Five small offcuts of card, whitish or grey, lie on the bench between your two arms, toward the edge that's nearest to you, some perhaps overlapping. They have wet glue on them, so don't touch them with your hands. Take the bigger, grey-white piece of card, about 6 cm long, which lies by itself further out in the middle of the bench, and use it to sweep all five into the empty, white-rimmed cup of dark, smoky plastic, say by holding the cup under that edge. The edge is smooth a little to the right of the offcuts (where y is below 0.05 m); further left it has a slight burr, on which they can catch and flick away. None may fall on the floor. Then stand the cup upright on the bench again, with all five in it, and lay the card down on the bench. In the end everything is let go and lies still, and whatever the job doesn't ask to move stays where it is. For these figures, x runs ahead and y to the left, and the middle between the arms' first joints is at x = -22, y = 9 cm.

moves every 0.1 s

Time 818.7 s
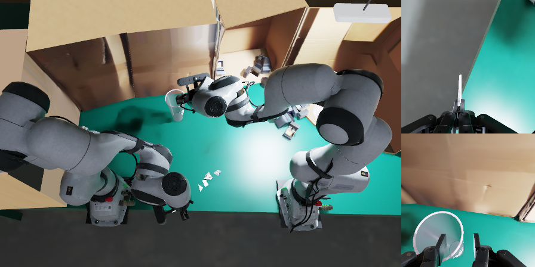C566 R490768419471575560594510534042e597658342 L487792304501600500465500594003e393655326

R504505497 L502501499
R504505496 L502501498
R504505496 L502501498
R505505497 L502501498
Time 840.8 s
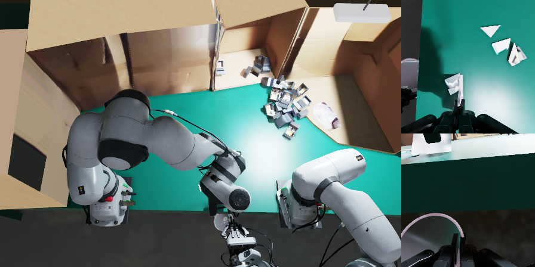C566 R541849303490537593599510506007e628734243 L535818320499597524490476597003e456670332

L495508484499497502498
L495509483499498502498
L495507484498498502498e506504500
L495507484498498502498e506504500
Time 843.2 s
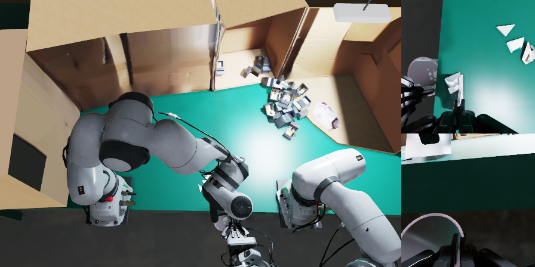C566 R541849303491537593599510506007e628734243 L536818313499597524490476597003e457671331

L499502486
L499502486
L498502486
L498502486
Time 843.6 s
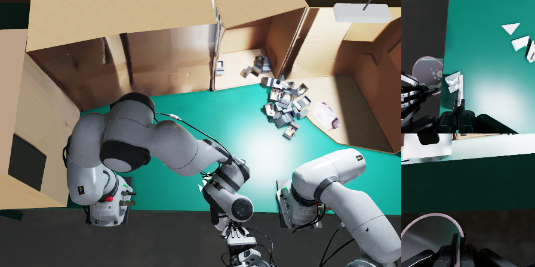C566 R542849303491537593599510506007e628734243 L537818311499597523491477597003e458672330

L498502487
L497502488
L497502488
L497501488
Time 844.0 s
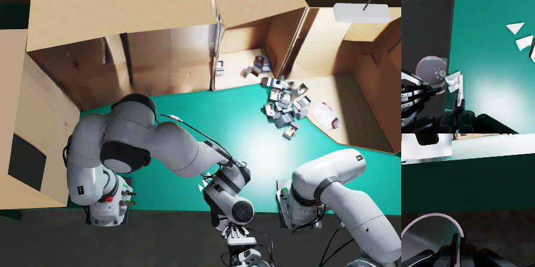C566 R542849303491537593599510506007e628734243 L537818309499597523491477597003e458672330

L497501488
L497501488
L497501489
L496501490
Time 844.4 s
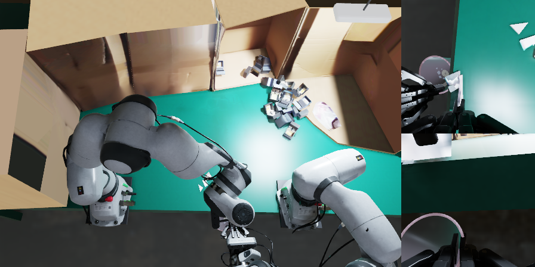C566 R542849303491537593599510506007e628734243 L537818308499597523491477597003e459672329

L496501490
L496501491
L496501493
L496498494
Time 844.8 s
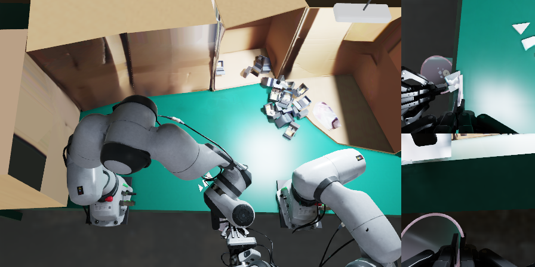C566 R542849303491537593599510506007e628734243 L537818307499597523491477597003e459672329

L496494494
L495486497
L495478500
L490475518500495501498
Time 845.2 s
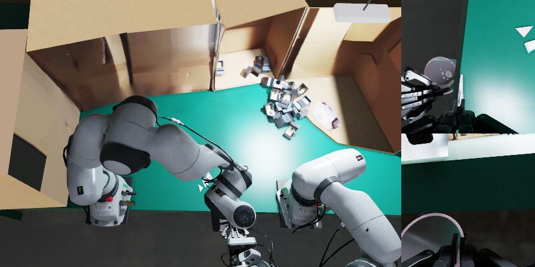C566 R542849303491537593599510506007e628734243 L537817305498598522489478597003e458672329

L485472535500493501498
L478473554500491500498
L470477566500489500498
L464481571500488500498
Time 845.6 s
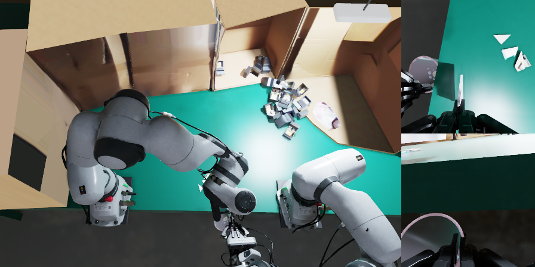C566 R542849303491537593599510506007e628734243 L534813318494597522479477595003e454669332

L463483571500488499498
L464486566500489499498
L466487562500489498498
L470492554499490498498
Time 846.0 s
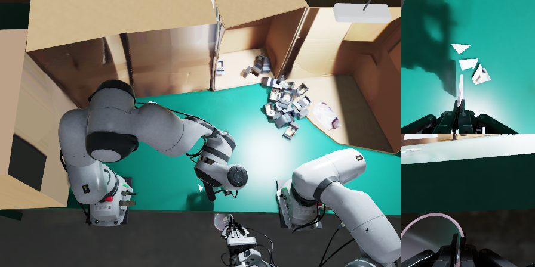C566 R542849303491537593599510506007e628734243 L526812337491597522467476591003e447665336

L472497548499491498498
L476500540499493498498
L478502535499494498498
L483500526499496498498
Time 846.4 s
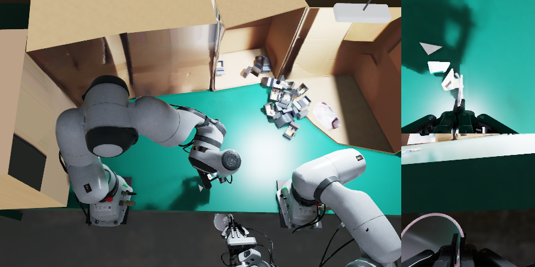C566 R542849303491537593599510506007e628734243 L520815349489597520458477588003e446664338

L486499520
L490496513
L493495508
L494494505
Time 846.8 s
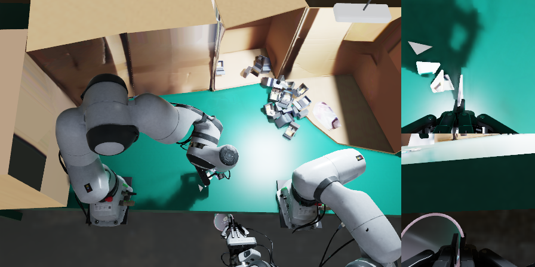C566 R542849303491537593599510506007e628734243 L518816352488597520456477587003e445664339

L495493505
L495493505
L495493505
L494493505
L494493504
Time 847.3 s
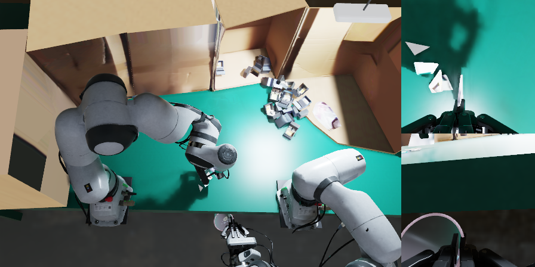C566 R542849303491537593599510506007e628734243 L518815353490598519457478587003e444664339

L495493503
L497495501
L499497500
L501500499
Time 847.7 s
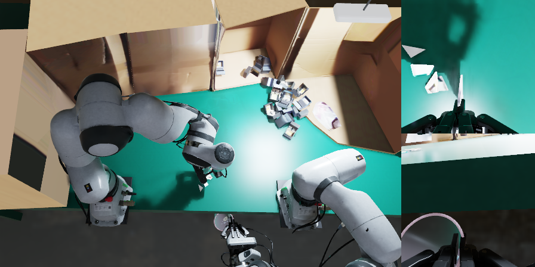C566 R542849303491537593599510506007e628734243 L516813354491597520457478588003e442663338

L502502498
L502503498
L502503498
L502503498
L502503498
L502503498
L502503498
L502503498
L502503498
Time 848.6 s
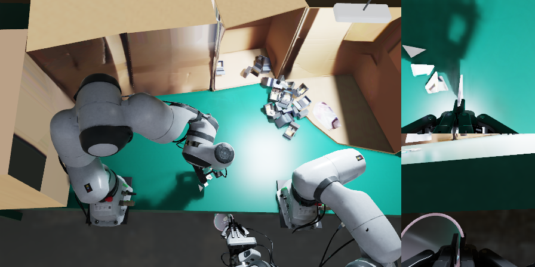C566 R542849303491537593599510506007e628734243 L516813354491597520457478587003e442663338

L502503499
L502503499
L503502499
L503501499
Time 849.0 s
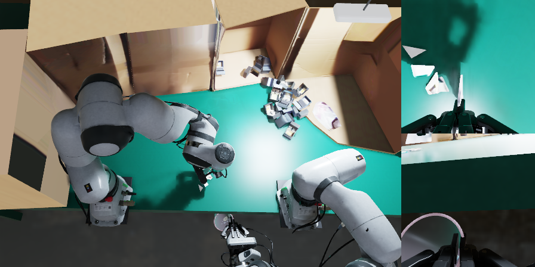C566 R542849303491537593599510506007e628734243 L517814353490598520457478587003e443663338

L502500500
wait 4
L500501499
L501502499
L502505498
L504508497
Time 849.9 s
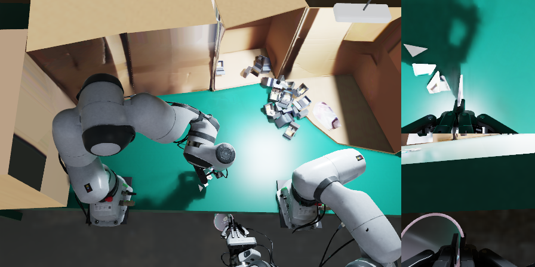C566 R541849303491537593599510506007e628734243 L517815353490598519457478588003e443663339

L504508498
L504508498
L503508500
L503508501
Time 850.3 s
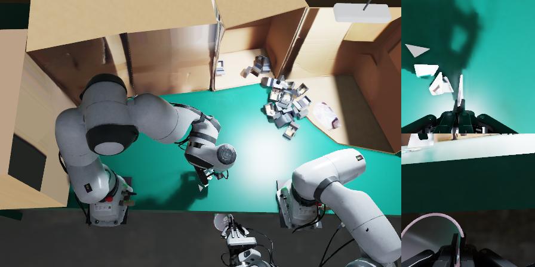C566 R541849303491537593599510506007e628734243 L518816352489598518458479588003e445664339

L502508501
L502509502
L502509503
L500500500500500500498
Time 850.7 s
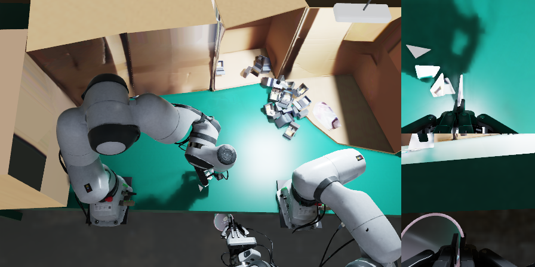C566 R542849303491537593599510506007e628734243 L518817351489598518458479588003e446665340

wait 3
L500500499501499500498
L501501498502499499498
L502501495
L503502493503498499498
L505502491503498499498
L506504491503498499498
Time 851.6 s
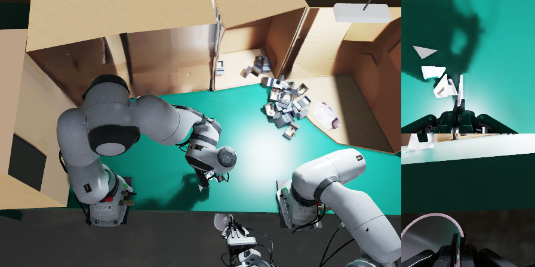C566 R542849303491537593599510506007e628734243 L518818349490598518457479588003e446665339

L506504491
L506504492
L506504491
L506504489
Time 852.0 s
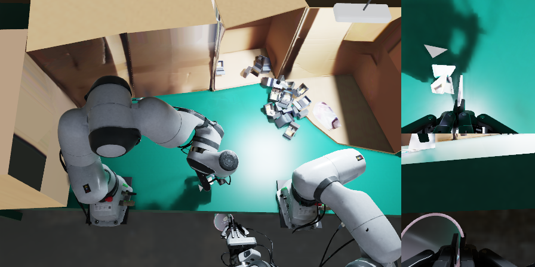C566 R542849303491537593599510506007e628734243 L520818346491598518457480588003e447665338

L506505488
L506503488
L506503488
L506504488
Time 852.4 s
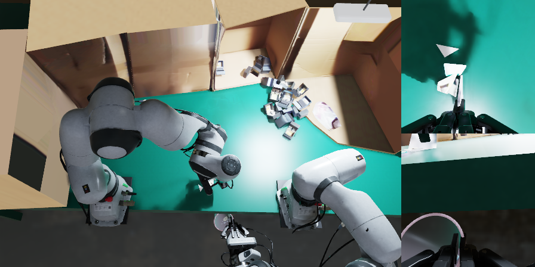C566 R542849303491537592599510506007e628734243 L522818342491598518457479588003e448666338

L506503488
L506504487
L506505487
L506505487
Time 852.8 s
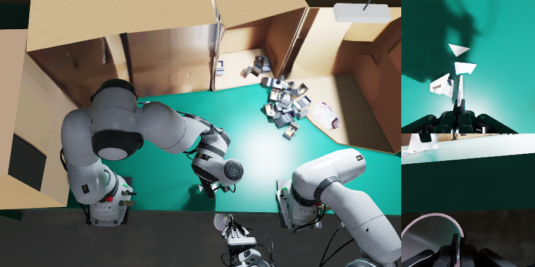C566 R542849303491537592599510506007e628734243 L524818339491598518457479588003e450667337

L506506487
L506506487
L506505486
L506507486
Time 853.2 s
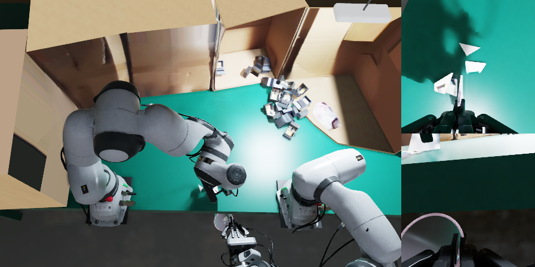C566 R542849303491537592599510506007e628734243 L526818335491598519457479588003e451668336

L506505485
L505505485
L505505485
L505506486
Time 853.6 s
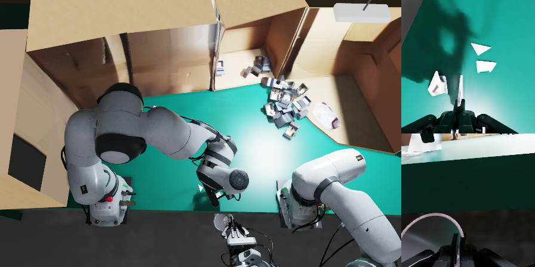C566 R542849303491537593599510506007e628734243 L528818331491598519458479588003e453668335

L505505486
L506506485
L506507485
L506508484
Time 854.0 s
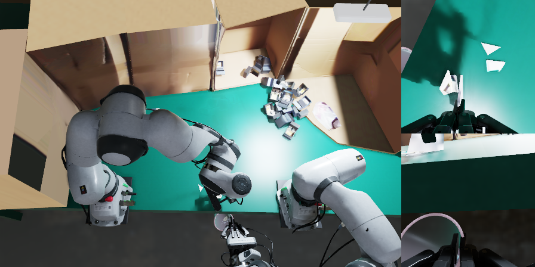C566 R542849303491537593599510506007e628734243 L530818327491598519458479588003e454669334

L506508484
L505506484
L504507487
L503506488
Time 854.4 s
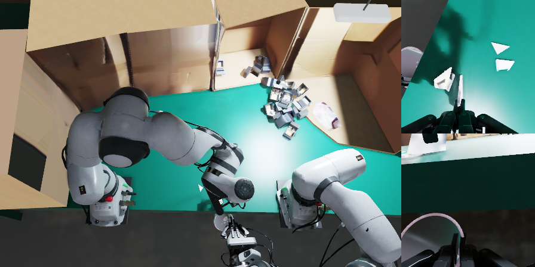C566 R542849303491537593599510506007e628734243 L532818324491598519458478588003e456670333

L503507489
L502505490
L502504489
L502503489
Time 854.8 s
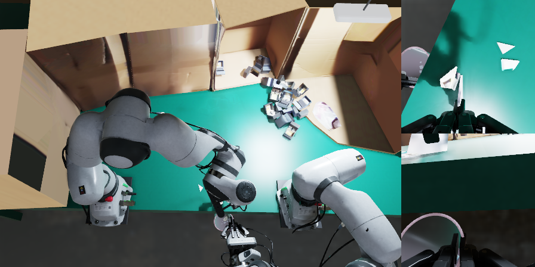C566 R542849303491537593599510506007e628734243 L533818322491598519458479588003e456671333

L501503492
L500505494
L499505497
L499506498
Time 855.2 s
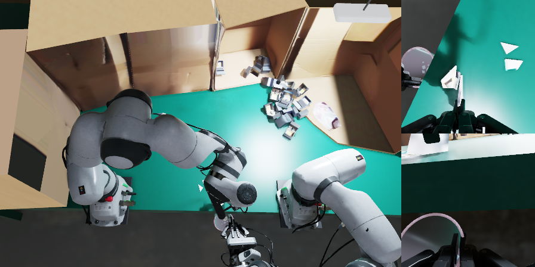C566 R542849303491537593599510506007e628734243 L534818320491598519458479588003e457671333

L500500500500500500498
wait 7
L501501500
L501502498
L502502496501500501498
L503503494
L504503492
L505503491
L505503490
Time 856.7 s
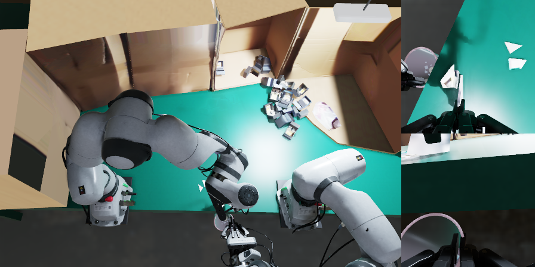C566 R542849303491537593599510506007e628734243 L535818319491598519459479589003e458672332

L504503489502498501498
L504503489
L504503488
L504503488
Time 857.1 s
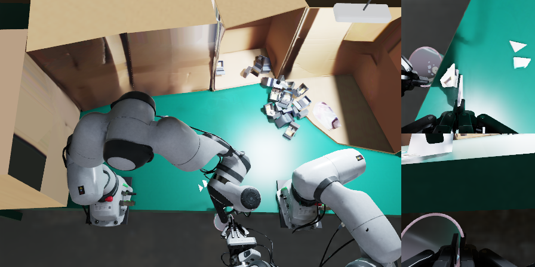C566 R542849303491537593599510506007e628734243 L536818316490598520459478589003e459673332

L504503488
L503503488
L503503488
L503503488
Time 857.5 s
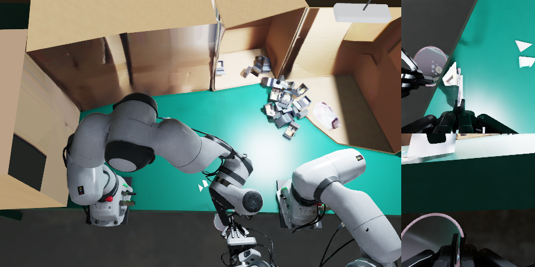C566 R542849303491537593599510506007e628734243 L538818314490598520459478589003e460673331

L502503489
L502502490
L501502491
L501502491
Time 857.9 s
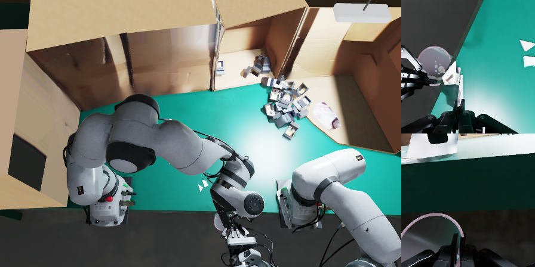C566 R542849303491537593599510506007e628734243 L539818312490598520459478589003e461674331

L501502491
L501502491
L501502491
L501502491
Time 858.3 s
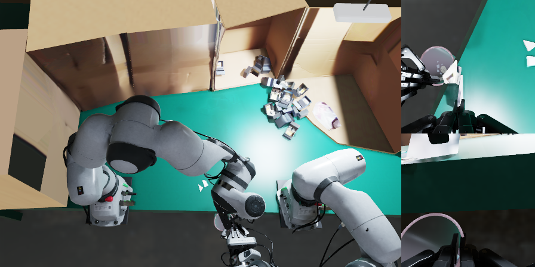C566 R542849303491537593599510506007e628734243 L539818311491598520459478589003e461674330

L501502491
L501502491
L501502491
L501502492
